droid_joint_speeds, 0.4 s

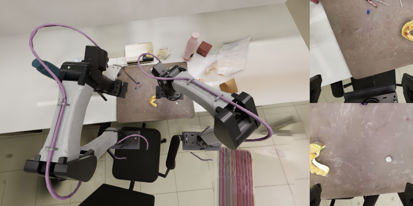R joints 40 97 68 -61 2 42, 233 -45 106, 3 -3 -100, -4 -100 2, 89. L joints -4 72 73 -80 1 9, 226 211 228, 18 -4 -98, -22 -97 0, 89. Camera 27 5 748, 25 4 -97, 1 -100 -4

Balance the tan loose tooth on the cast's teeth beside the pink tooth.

[-0.10, -0.07, 0.00, -0.10, -0.01, -0.13, 0.00, 0.00, 0.00, 0.00, 0.00, 0.00, 0.00, 0.00]
